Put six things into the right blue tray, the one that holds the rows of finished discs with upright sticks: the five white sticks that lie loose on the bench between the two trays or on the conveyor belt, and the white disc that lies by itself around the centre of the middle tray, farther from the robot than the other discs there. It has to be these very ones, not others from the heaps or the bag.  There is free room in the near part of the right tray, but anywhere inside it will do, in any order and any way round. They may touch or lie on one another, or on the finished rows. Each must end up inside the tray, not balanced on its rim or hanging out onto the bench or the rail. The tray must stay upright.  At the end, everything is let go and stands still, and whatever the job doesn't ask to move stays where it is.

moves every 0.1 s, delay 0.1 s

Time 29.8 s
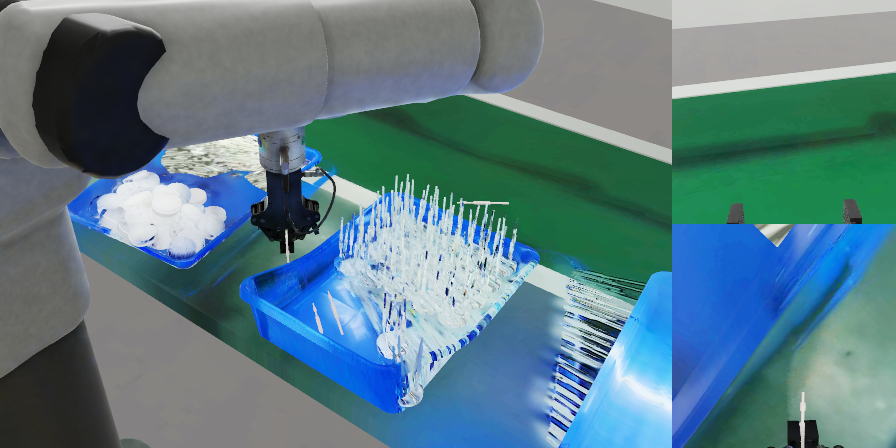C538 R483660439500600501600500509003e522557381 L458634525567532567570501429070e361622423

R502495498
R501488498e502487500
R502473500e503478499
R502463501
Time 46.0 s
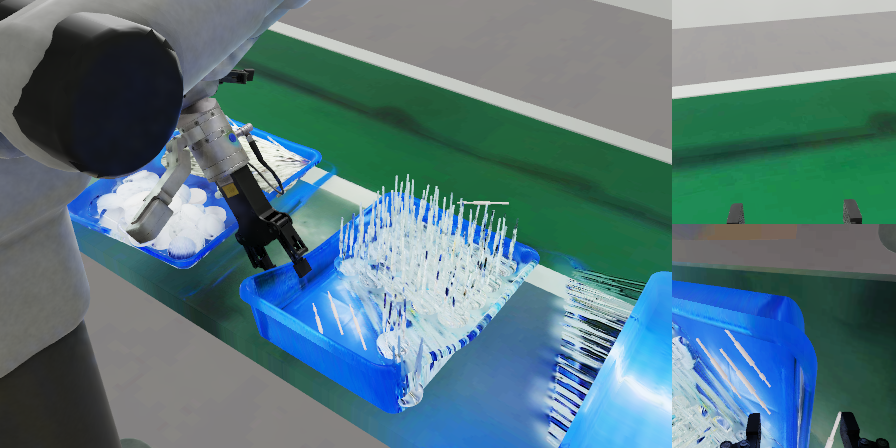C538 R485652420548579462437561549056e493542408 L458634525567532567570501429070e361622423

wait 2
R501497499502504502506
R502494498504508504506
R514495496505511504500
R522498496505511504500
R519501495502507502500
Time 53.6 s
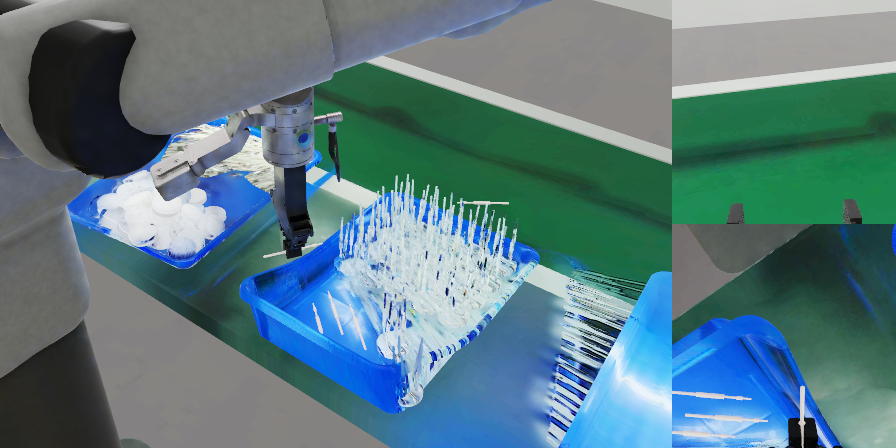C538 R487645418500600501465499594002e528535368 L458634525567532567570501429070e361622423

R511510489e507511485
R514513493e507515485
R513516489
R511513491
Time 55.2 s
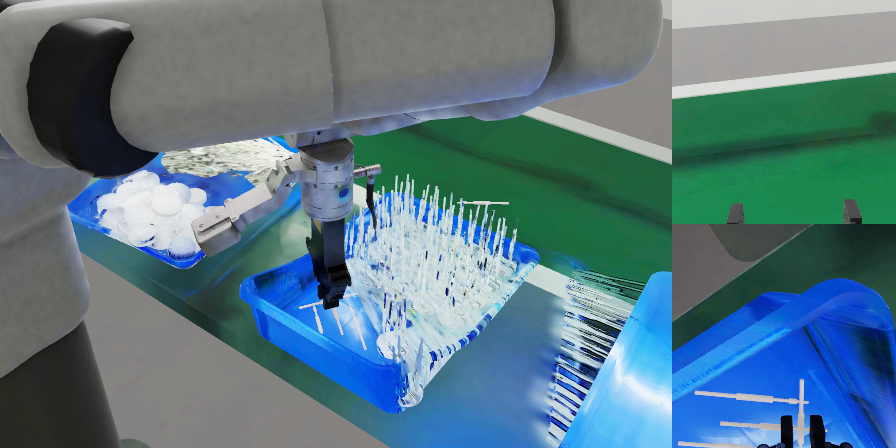C538 R497657412501600501466499594013e533544358 L458634525567532567570501429070e361622423

R499501498
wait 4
R502477502500501499500
R504453504500503498500
R511441515503504498500
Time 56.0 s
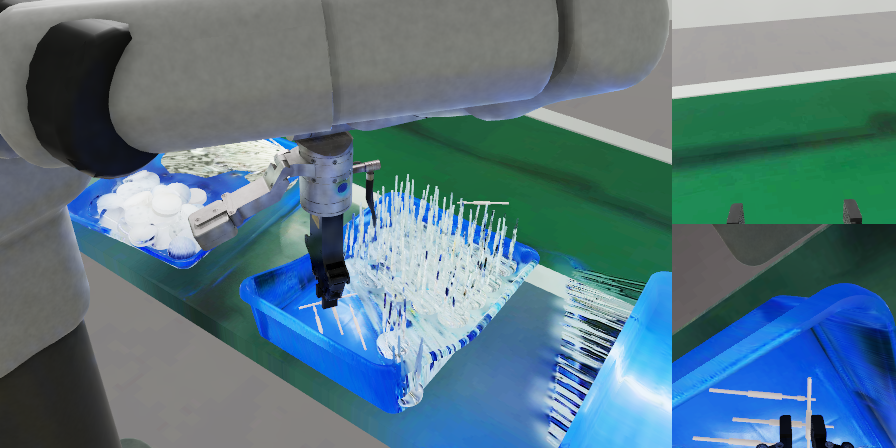C538 R497651411501600499467501594013e533543356 L458634525567532567570501429070e361622423

R517443520503504497500
R526450528503505496500
R531457535503505496500
R531472534503505496500
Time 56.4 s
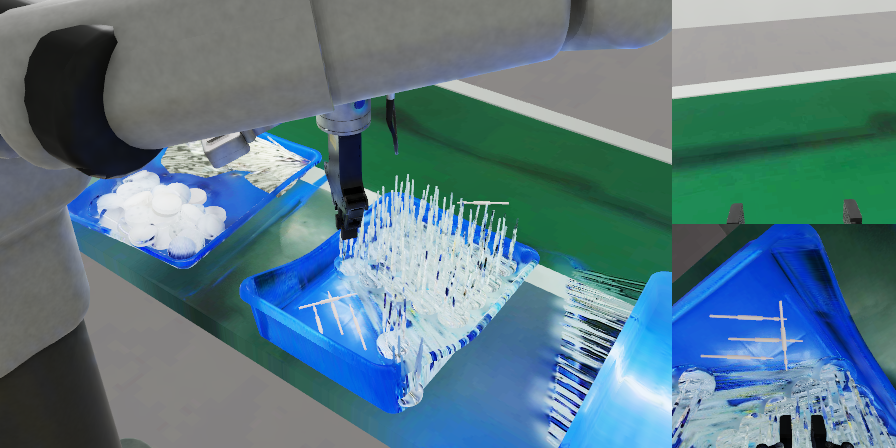C538 R504631418504600501473501596013e532534352 L458634525567532567570501429070e361622423

R527484531502504497500e493482517
R525489527501503498500e492482519
R520491520501502497500
R519497520501502497500
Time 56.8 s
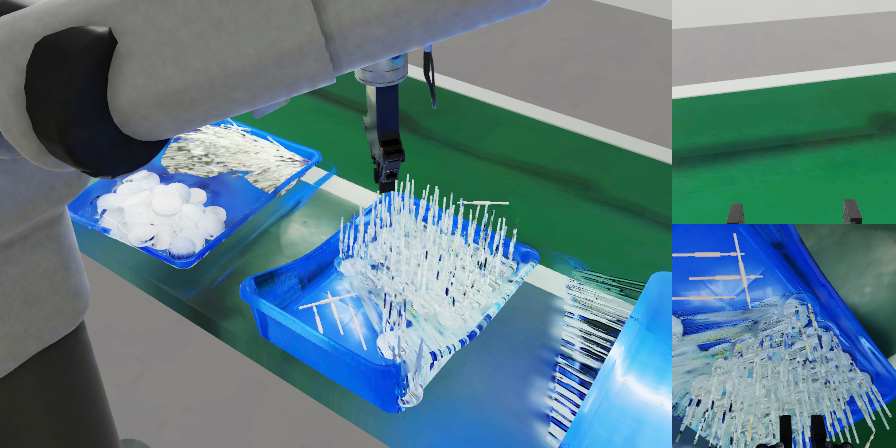C538 R514624429508600503479499598013e530529358 L458634525567532567570501429070e361622423

R522503523501503497500
R525505526501504497500
R516504518e492494519
R516507518500502499500e491495520
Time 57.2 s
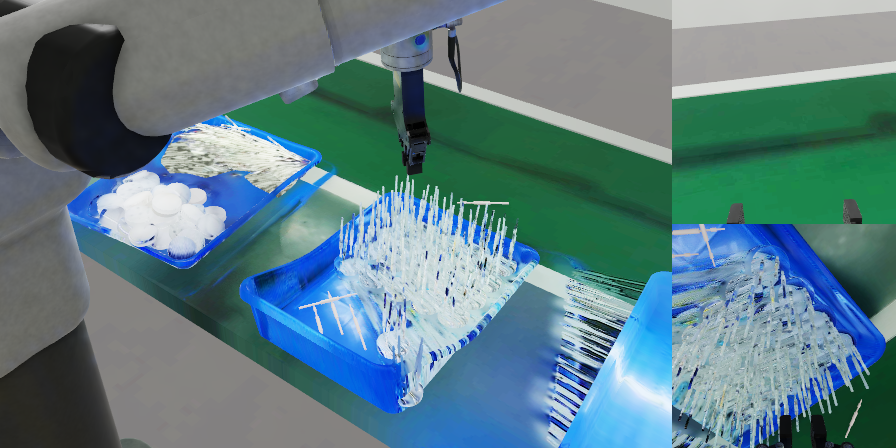C538 R523625438511599504483498599013e528529364 L458634525567532567570501429070e361622423

R523509523500503497500
R525512526501504497500
R515511516
R514514515500502499500
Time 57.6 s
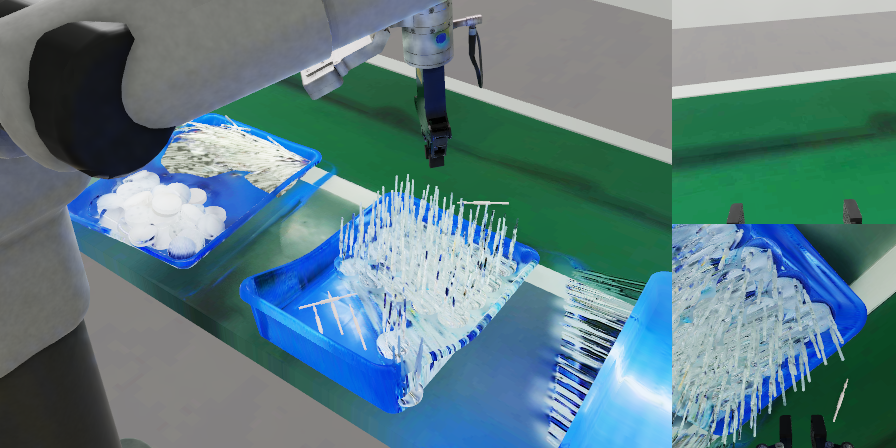C538 R531628446514599504487498599013e526530372 L458634525567532567570501429070e361622423

R518518520501503498500
R521522522501503498500
R513516515
R512519513500502498500
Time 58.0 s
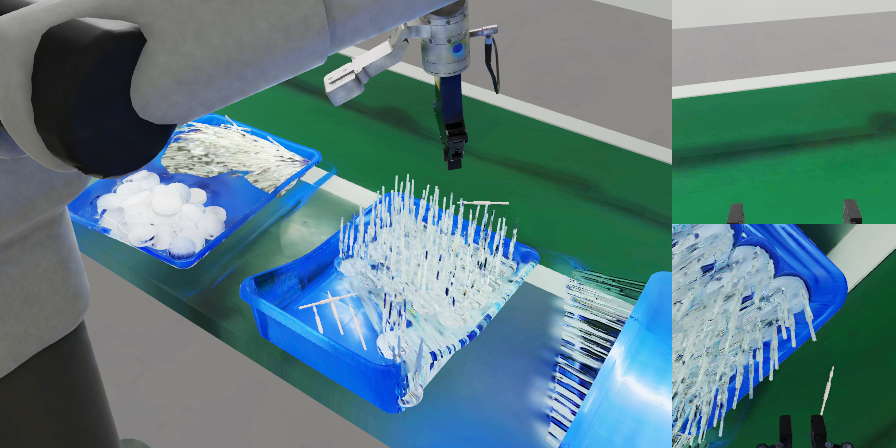C538 R538634454516599505491497600013e523536379 L458634525567532567570501429070e361622423

R515524517500503498500
R516528517500502498500
R510521512
R507519508500501499500
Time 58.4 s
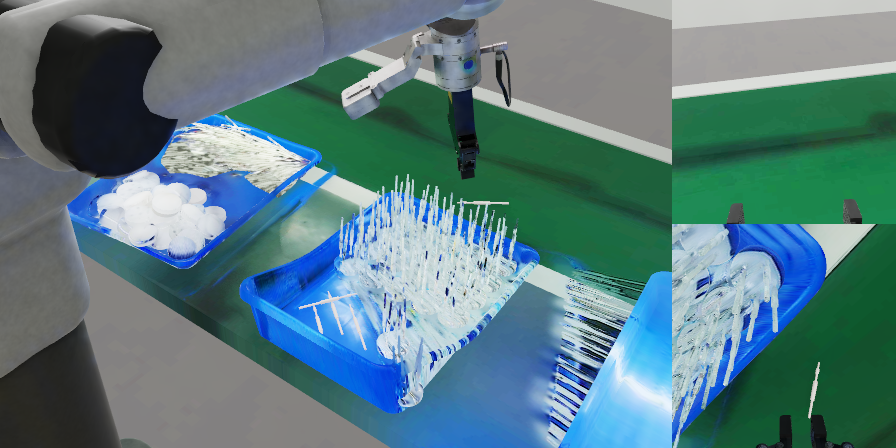C538 R545642460519598505494496600013e520543386 L458634525567532567570501429070e361622423

R507518509
R505518507500501499500
R503515506
R503512505
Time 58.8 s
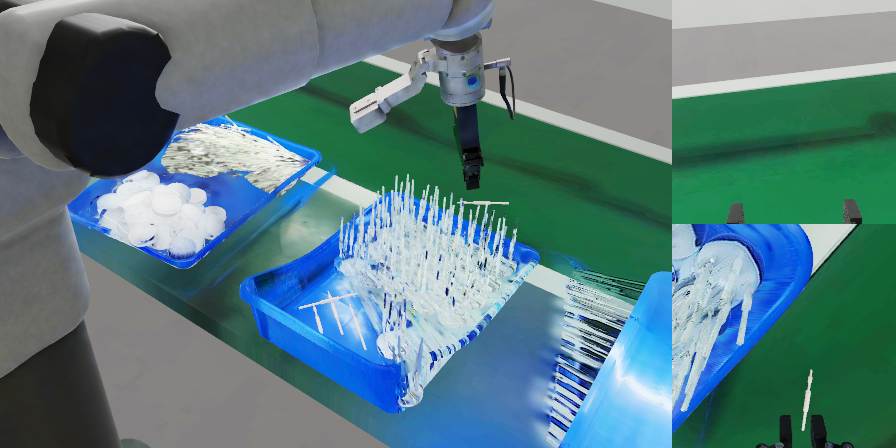C538 R547648463520598505496496600013e517549390 L458634525567532567570501429070e361622423

R503509504
R502508503500501500500
R502507504
R501507504
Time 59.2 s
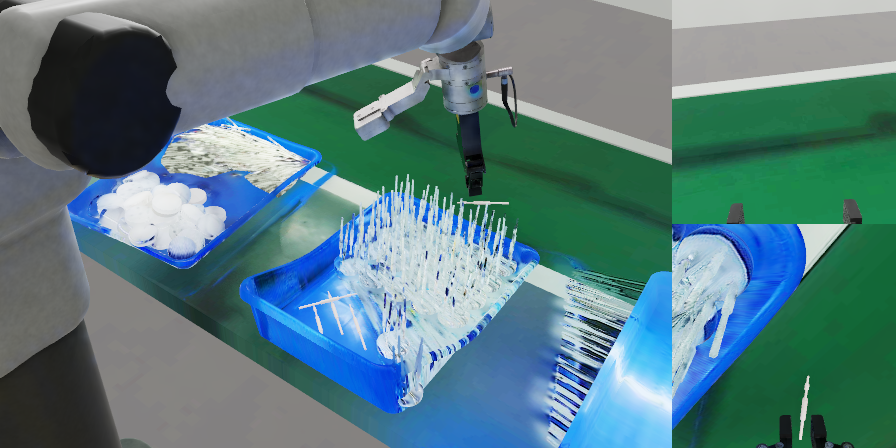C538 R549651464520598505497496600013e514553392 L458634525567532567570501429070e361622423

R500507504
R499506503
R499503502
R499501502
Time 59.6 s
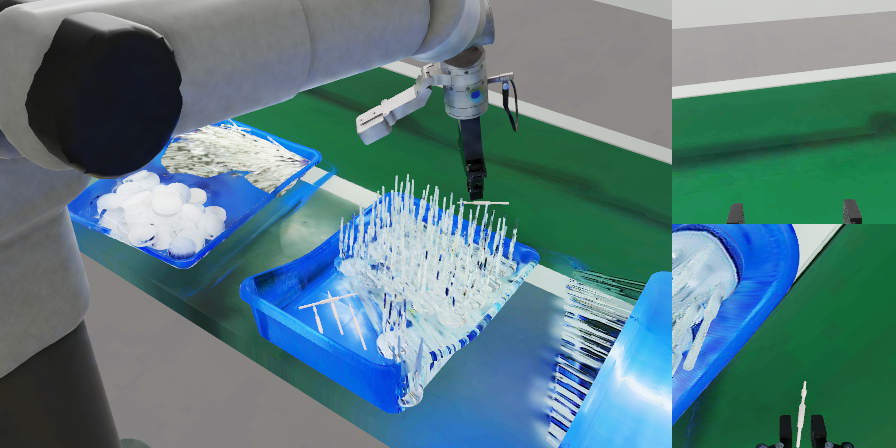C538 R550653465520598504497496600013e512556394 L458634525567532567570501429070e361622423

R499500502
R498501502
R498501502
R498500502
R498500501
hold
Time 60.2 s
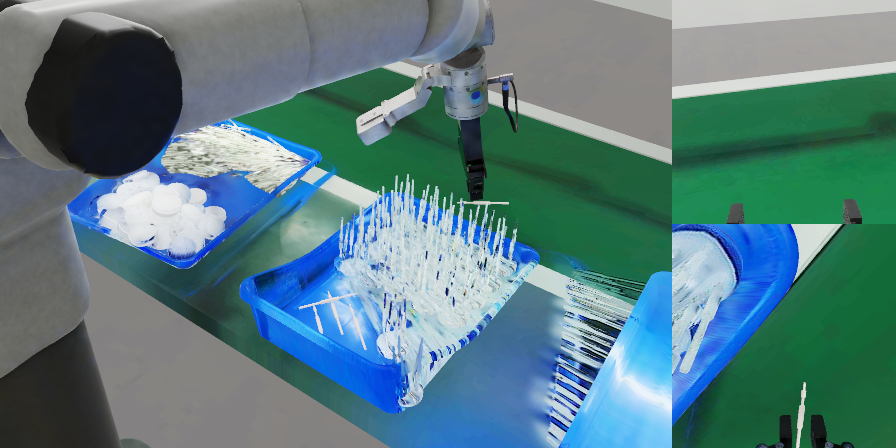C538 R550654465520598504497496600013e512557394 L458634525567532567570501429070e361622423

hold
R501499502
R501499502
hold
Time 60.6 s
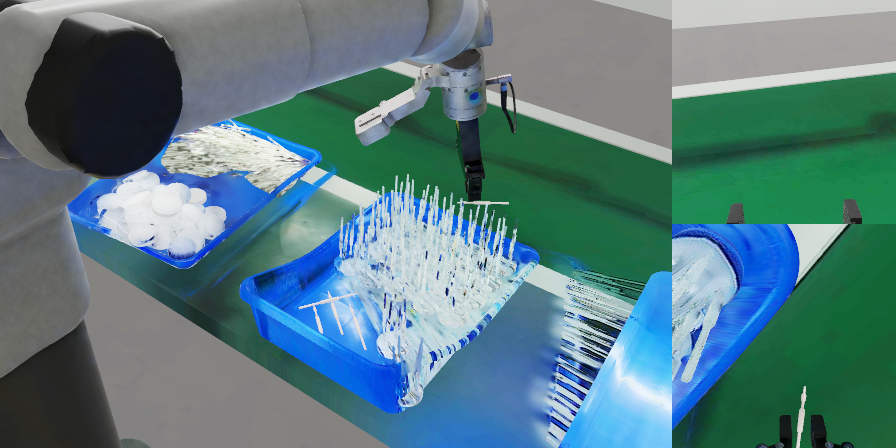C538 R549654465520598504497496600013e512557394 L458634525567532567570501429070e361622423

hold
hold
R500502501
R501505501
R502508501
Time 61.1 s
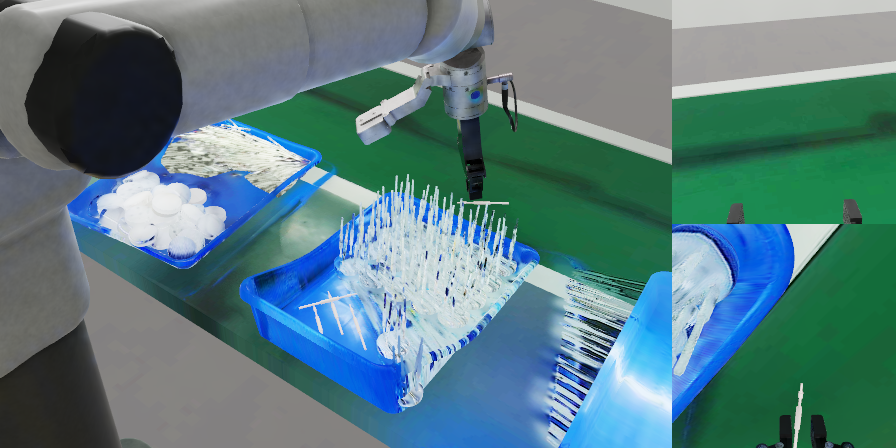C538 R550654465520598505497496600013e511557395 L458634525567532567570501429070e361622423

R501509500
R501509500
R501508500
R501508500
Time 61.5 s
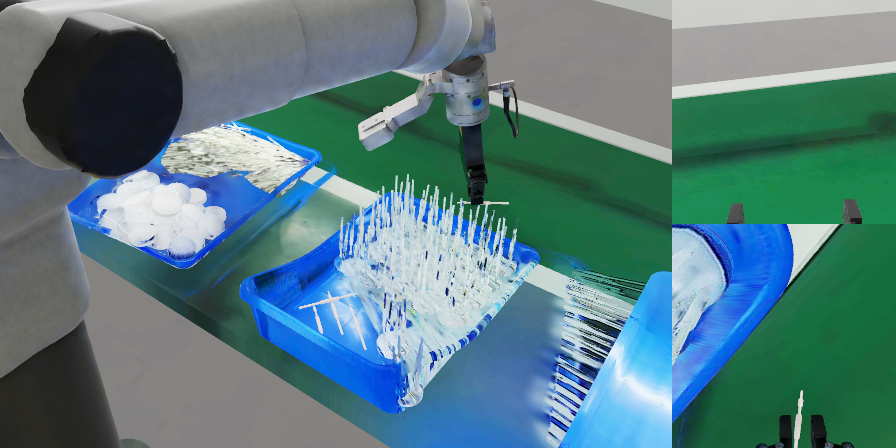C538 R551657466520598505497496600013e509560396 L458634525567532567570501429070e361622423

R500507500
R500507499
R500506499
R501506499
